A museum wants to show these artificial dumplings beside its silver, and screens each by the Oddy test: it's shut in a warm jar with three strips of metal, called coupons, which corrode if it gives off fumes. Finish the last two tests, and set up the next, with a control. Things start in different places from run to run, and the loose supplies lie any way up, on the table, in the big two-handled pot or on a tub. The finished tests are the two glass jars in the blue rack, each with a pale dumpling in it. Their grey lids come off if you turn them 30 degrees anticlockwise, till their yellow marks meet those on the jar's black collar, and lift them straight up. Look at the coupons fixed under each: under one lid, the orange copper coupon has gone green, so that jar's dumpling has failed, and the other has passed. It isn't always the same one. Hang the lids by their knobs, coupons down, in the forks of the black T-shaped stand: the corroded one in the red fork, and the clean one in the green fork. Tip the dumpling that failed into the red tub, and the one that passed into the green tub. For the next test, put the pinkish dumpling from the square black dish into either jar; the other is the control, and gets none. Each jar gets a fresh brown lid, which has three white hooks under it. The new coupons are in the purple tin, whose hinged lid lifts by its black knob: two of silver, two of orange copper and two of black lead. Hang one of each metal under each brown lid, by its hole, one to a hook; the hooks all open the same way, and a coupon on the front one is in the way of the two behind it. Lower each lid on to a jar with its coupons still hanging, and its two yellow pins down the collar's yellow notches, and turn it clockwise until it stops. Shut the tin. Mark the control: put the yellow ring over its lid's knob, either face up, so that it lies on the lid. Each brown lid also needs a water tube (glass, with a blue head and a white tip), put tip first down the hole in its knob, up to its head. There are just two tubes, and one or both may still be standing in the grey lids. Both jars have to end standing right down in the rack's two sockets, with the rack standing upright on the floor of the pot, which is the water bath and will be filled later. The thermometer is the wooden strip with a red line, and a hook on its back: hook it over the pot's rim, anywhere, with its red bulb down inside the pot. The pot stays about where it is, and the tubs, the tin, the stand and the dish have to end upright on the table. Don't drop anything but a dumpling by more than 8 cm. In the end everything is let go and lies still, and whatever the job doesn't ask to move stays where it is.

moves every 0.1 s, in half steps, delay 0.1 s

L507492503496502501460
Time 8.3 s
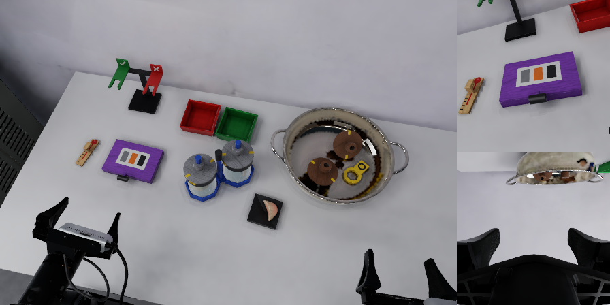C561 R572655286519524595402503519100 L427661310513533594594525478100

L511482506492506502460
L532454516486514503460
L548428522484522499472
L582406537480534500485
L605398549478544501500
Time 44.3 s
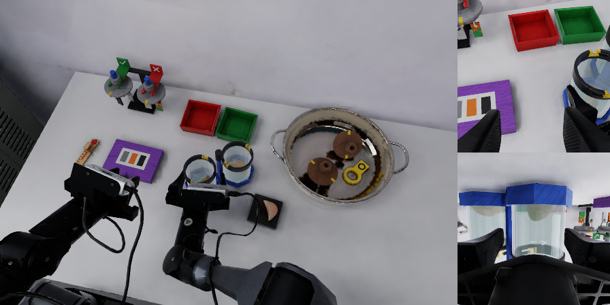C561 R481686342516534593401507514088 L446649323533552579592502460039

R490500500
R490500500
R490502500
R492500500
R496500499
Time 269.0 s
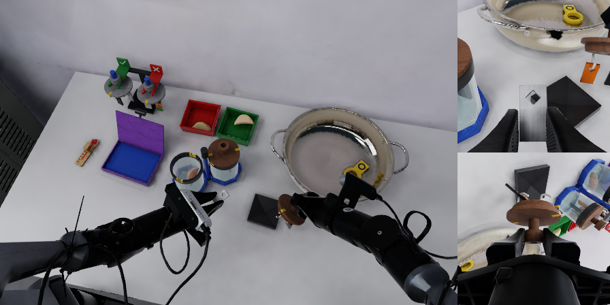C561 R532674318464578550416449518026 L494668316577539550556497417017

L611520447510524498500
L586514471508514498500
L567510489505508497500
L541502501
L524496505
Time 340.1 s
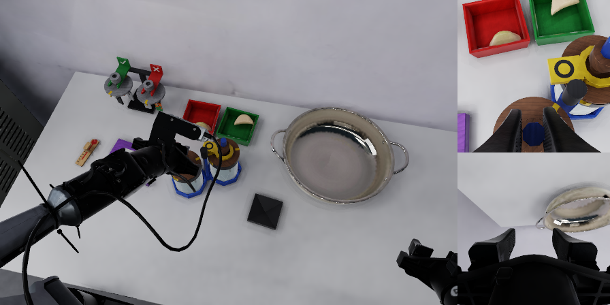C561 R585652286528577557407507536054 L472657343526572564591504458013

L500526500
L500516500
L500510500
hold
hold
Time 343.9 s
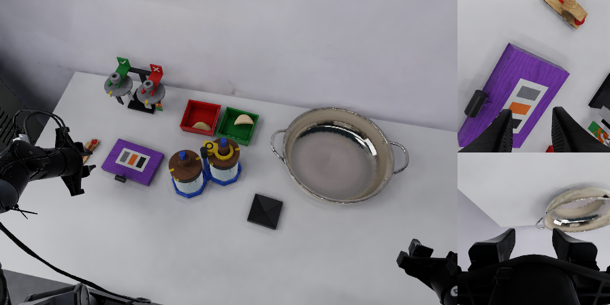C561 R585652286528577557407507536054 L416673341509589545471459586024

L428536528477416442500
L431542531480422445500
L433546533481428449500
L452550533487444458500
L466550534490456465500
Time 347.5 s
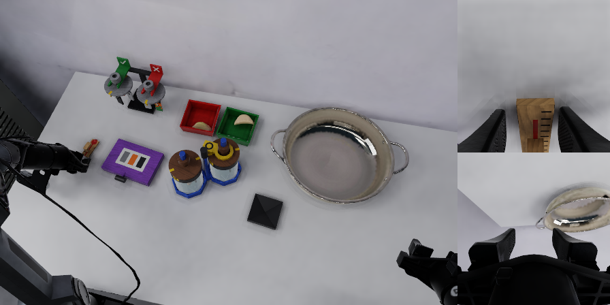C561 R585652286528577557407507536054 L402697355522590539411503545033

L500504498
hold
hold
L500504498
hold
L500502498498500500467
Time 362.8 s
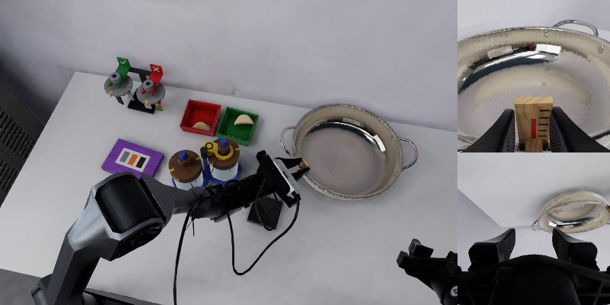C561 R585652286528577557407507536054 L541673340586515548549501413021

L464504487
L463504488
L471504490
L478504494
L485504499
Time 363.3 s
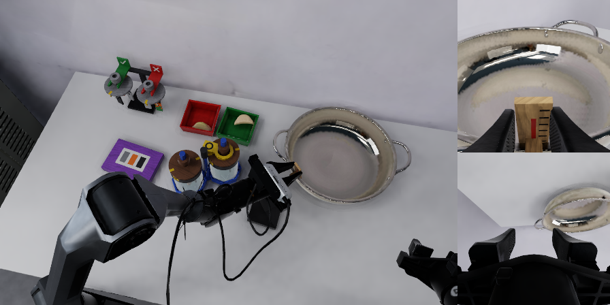C561 R585652286528577557407507536054 L537673338586515549549501413021

L487504499
L487504499
L487504499
L490502500
L494504499
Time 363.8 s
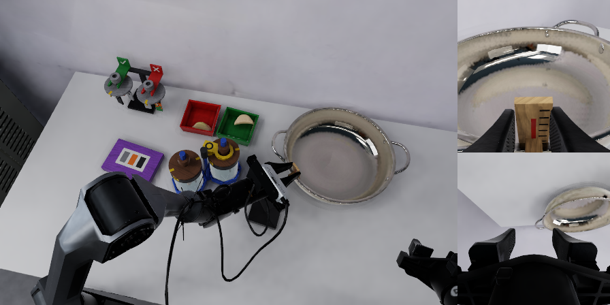C561 R585652286528577557407507536054 L536673338586515549549501413021

L496504501
hold
hold
R502500500502500500482 L498502500500500500514
R500500500502500500482 L500502500500500500513
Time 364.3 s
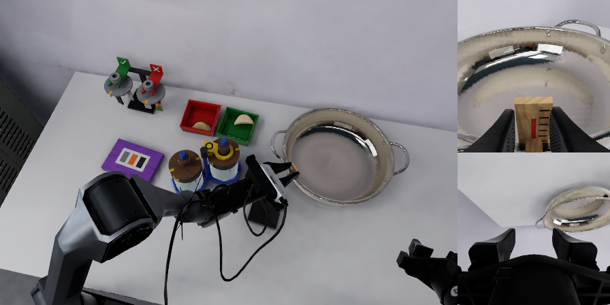C561 R585652286528577557407507536050 L535673338586516549549501413022

R500500500500500500490 L500502500500500500511
L508488500
L510482500503502495500
L510482500503502495500
L508482500
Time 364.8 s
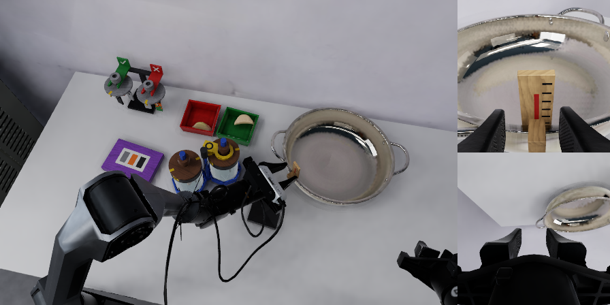C561 R585652286528577557407508536036 L534676338585519549550501413033

L506486501
L504488501
L502488502
L502488500
L500470498
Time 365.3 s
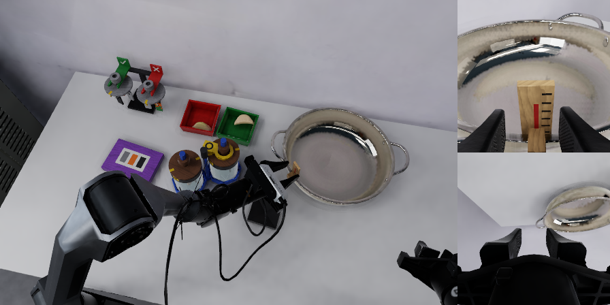C561 R585652286528577557407508536036 L535675338586518549549501413033

L498452498
R482502510500490500500 L493440497
R465502520498480502500 L491440496
R436504534495464503500 L478452494499496506500
R414506547490454502500 L465464491502492510500
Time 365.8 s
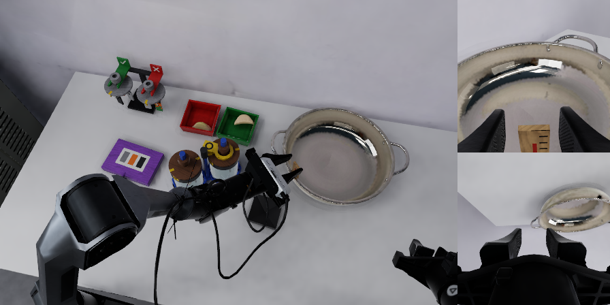C561 R581652287524578558405507530036 L535664338586515549549502413033

R385504562486440503500 L432476488505486523500
R368504572482436502500 L403482486506478536500
R359504578482436500500 L371486481501476553500
R352504581481438498500 L350490477498476564500
R350504582487446497500 L343498475485484565500
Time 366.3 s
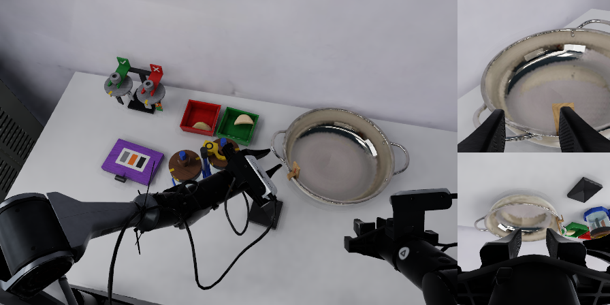C561 R556653299498585553401505488036 L518655336576528559556518419033

R348504580493450497500 L344506470474492559500
R348506580502458498500 L359514473464498543500
R399504555504474499500 L398514471468504523500
R400502557506478501500 L399512467464510514500
R389504565510478500500 L396504463467512497500
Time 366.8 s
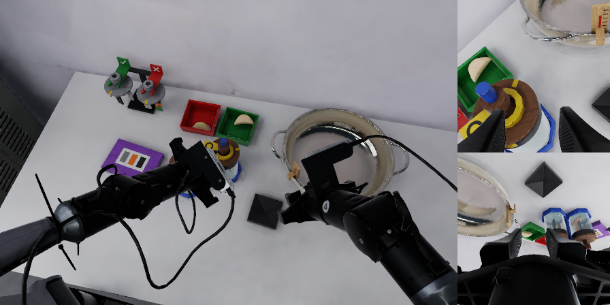C561 R528656312483587546409505459036 L491652333559558556553525419033

R362504579513474501500 L389500461466510485500
R355508585517476504500 L399498459475504471500
R355508587518480506500 L408494461484498463500
R368512580516484507500 L415492465497486458500
R381512573513486505500 L419488468507478456500
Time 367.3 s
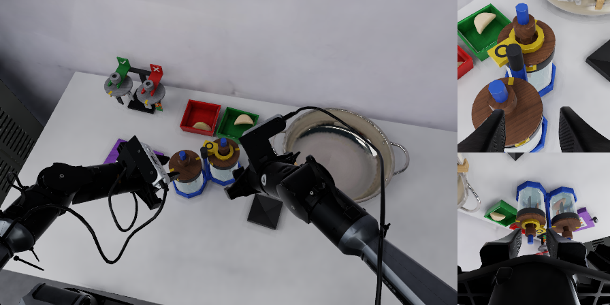C561 R501658328474583550416506446036 L466652329565558549556506418033

R410516558511490502500 L427486473516470462500
R431518548506494501500 L430482478523466466500
R461512529 L445484481523468475500
R481504514 L458484485522470481500
R493498506 L481486488515484486500
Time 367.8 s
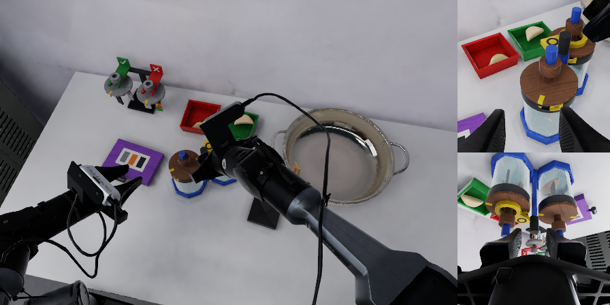C561 R485663338470580551419506442036 L447651325558537572577503436033

R495496503 L498490492508494490500
R497496503 L509490494505502493500
R497498503 L511494494502502491500
L511494494500502492500
L511494494500502492500
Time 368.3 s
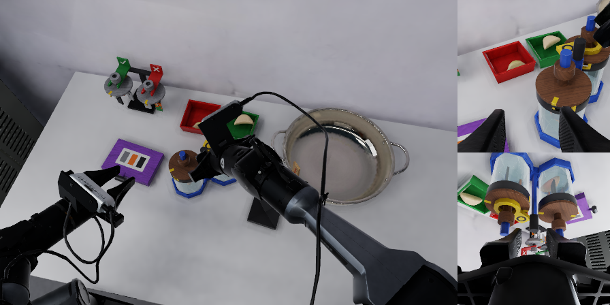C561 R485662338470580552419507442036 L446650324556534576579505440033

L509496496501504494500
L507496496
L504498499
hold
hold
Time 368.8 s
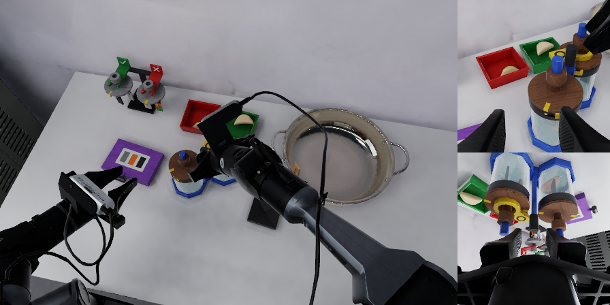C561 R485662339470580552419507442036 L447649324558532575579503438033

hold
R495510507
R489520517502498500500
R485532524
R484536528
R488534527
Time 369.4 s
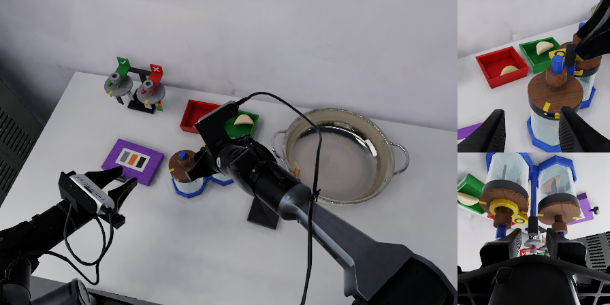C561 R483666341469580552419507441036 L447649324558532575579502438033

R489532525
R496518517
R500508510
R503500505
R505498505
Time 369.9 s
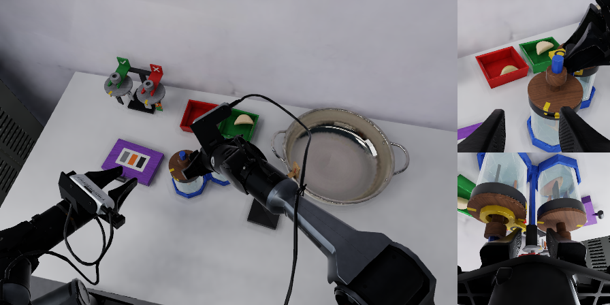C561 R480671344469580552420507441036 L447649324558532575579502438034

R505498505
R505498505
R505500503
R504502501
hold
hold
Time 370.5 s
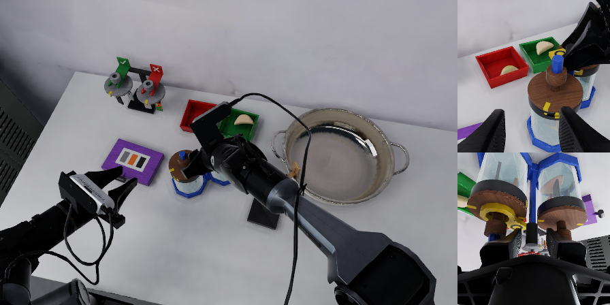C561 R480671344469579552420508441036 L447649324558532575579502438034

hold
R502502500500500500464
R500502500500500500464
R500502498500500500479
R500502498500500500484
R500502498500500500484
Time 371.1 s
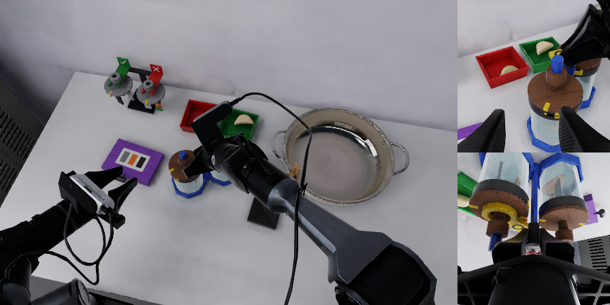C561 R480670345469579553420508441016 L447649324558532575579502438034

R500502498500500500484
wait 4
R502500500
R502498500
R500482498
R499466496
R502456498
R503444497
R500446500
R497448503
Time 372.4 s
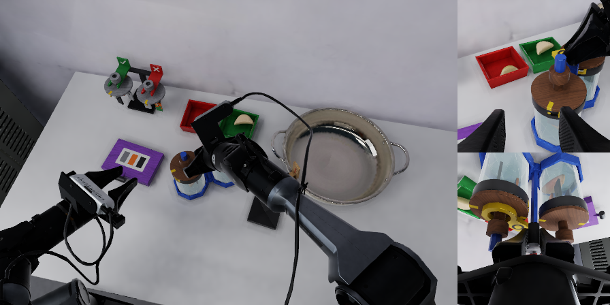C561 R481670344471581551419508442016 L447649324558532575579502438034

R495450505505498505490
R493450506506498507490
R493450506508498507490
R491450504508498507490
R491452506508500508490
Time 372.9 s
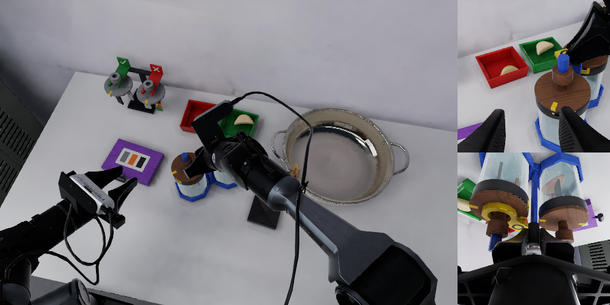C561 R482670343472583549420508441016 L447649324558532575579502438034

R492454508508500508490
R492458510508500508490
R492462510508500508490
R493474508508500507490
R495488505
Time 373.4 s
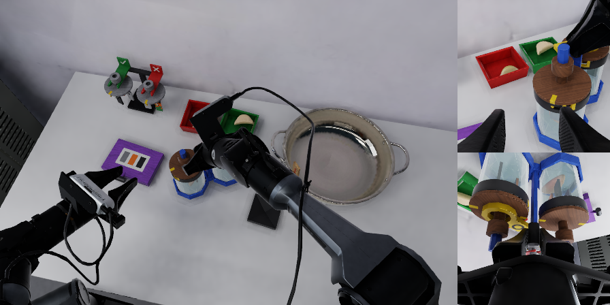C561 R481666343470581550420507441016 L447649324558532575579502438034

R497496503
hold
hold
R502504500
R502504500
R502504500
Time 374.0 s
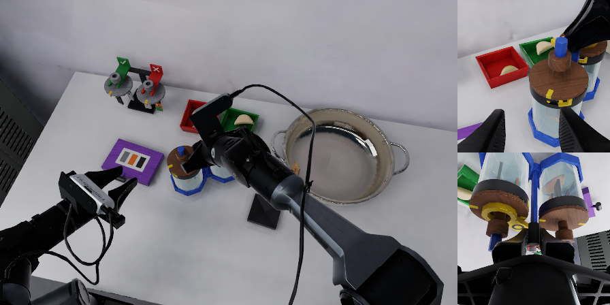C561 R480664344469580552420507441016 L447649324558532575579502438034

R502504500
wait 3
R500480498500502498490
R500460498
R503424497500506500490
R501396496500508500490
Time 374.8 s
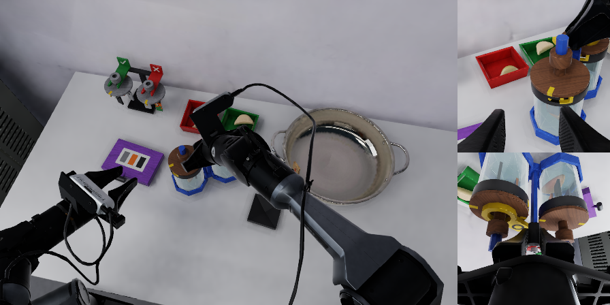C561 R481662344471581551419507442016 L447649324558532575579502438034

R501380494500510502490
R503376493500510500490
R534392495500512500490
R563408499500514498490
R593444502497516497490
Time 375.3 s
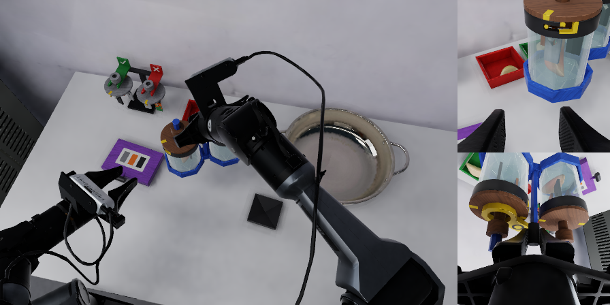C561 R483637344472579555415507448016 L447649324558532575579502438034

R615462510497518497490
R626474514497520497490
R623486512497518497490
R619498509496518499490
R616504508496518499490
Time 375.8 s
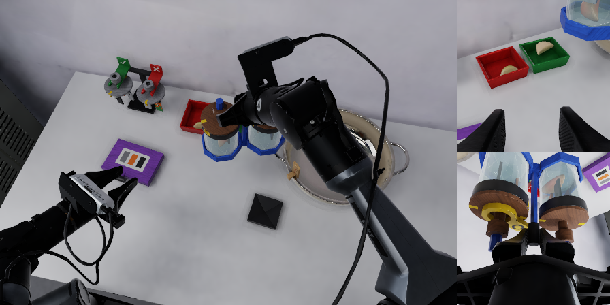C561 R508630348482579558408508461016 L447649324558532575579502438034

R614504508498516498490
R615502512500516500490
R614502514502516500490
R614506514500518500490
R614510514500516500490
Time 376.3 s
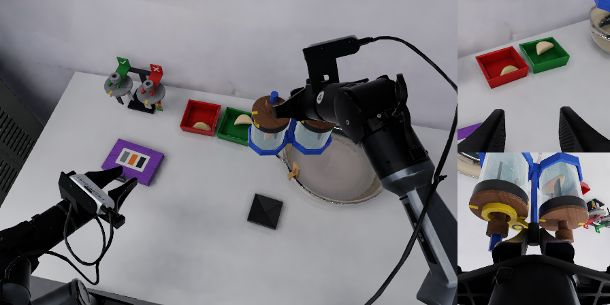C561 R531630350490580560404508473016 L447649324558532575579502438034

R614514514500516500490
R612522515500516500490
R609528513500514502490
R597546514500514502490
R589562513500512502490
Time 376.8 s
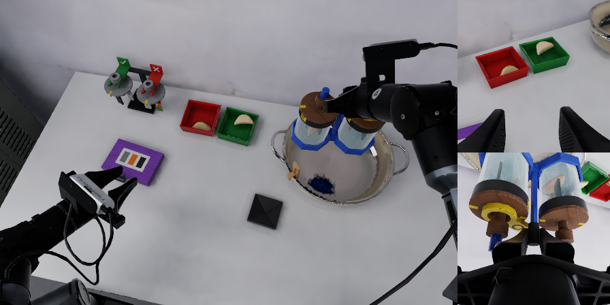C561 R555633353499579561401508487016 L447649324558532575579502438034

R554588513500512502490
R523606511500510502490
R502614510500508502490
R494614510500508502490
R494596510
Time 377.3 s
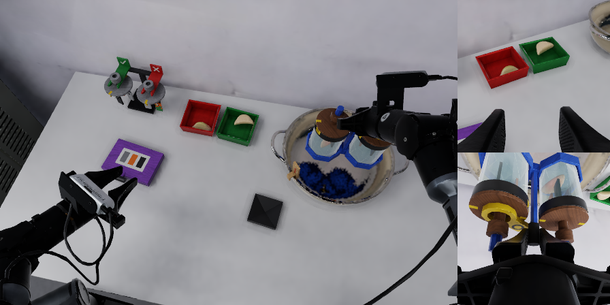C561 R565654354504579561400508496016 L447649324558532575579502438034

R496582511
R496552509
R496528509
R495514507
R495510505
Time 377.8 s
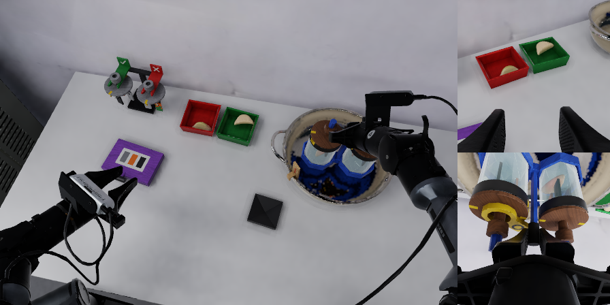C561 R565662355505579561400508498016 L447649324558532575579502438034

R495512505
R495512503
R495512503
R497508503
R498504502
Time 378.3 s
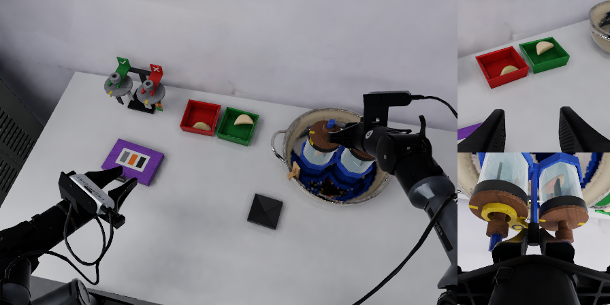C561 R565664355504579561400508497016 L447649324558532575579502438034

hold
hold
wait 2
R503508503
R503520505500502500490
R503528505
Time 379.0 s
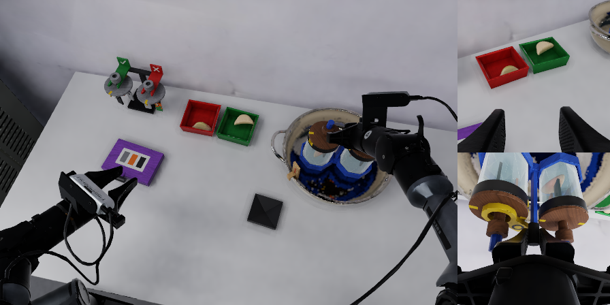C561 R565664355504579561400508497016 L447649324558532575579502438034

R504532501
R503534497
R501534496
R503524495
R503514495
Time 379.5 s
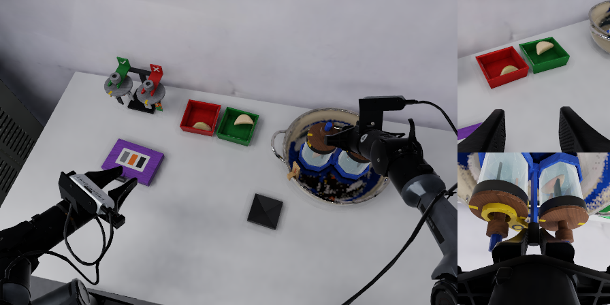C561 R565669356505579561400508498016 L447649324558532575579502438034

R503508495
R503506495
R503506495
R503506493
R503506495
R501506496
R501506496
R499504496
R501504496
R499504496
R499504496
R499504496
R501504496
R501504496
R499504496
R500504498
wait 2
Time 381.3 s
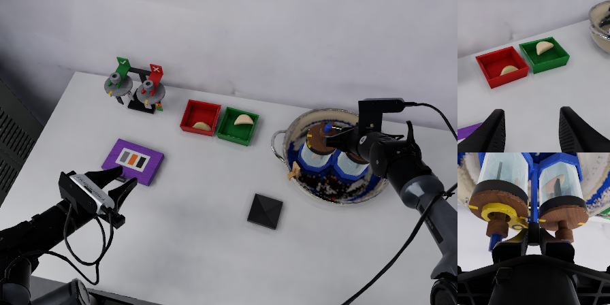C561 R565670356505579562400507499016 L447649324558532575579502438034

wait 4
R500502498500500500520
R500502498500500500520
R500502498500500500516
R501514496
R501518496
R499516496
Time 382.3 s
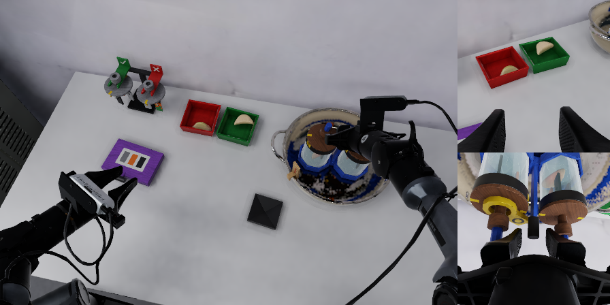C561 R565668357505577563400508498035 L447649324558532575578502438034

R499516496
R499516496
R501514496
R501498484
R500482473
R500464461
R500446453
R505446438500502502500
